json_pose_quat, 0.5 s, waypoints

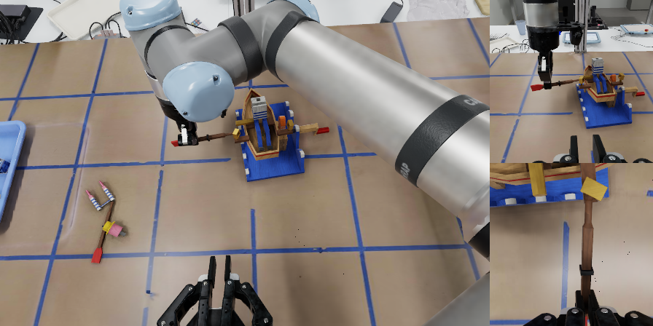R 542 123 140, -9 3 -100, -99 -6 8, 8. L 259 38 282, 87 1 -50, 1 -100 0, 18. Camera 226 -16 698, 41 4 -91, -2 -100 -5
{"right": {"position": [0.542, 0.123, 0.140], "rotation": [0.020, 0.725, -0.687, -0.041], "gripper": 0.008}, "left": {"position": [0.259, 0.038, 0.282], "rotation": [0.003, -0.866, -0.002, -0.500], "gripper": 0.018}}

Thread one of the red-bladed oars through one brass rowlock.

{"right": {"position": [0.548, 0.121, 0.140], "rotation": [0.017, 0.697, -0.716, -0.044], "gripper": 0.000}, "left": {"position": [0.259, 0.038, 0.283], "rotation": [0.004, -0.864, -0.004, -0.504]}}
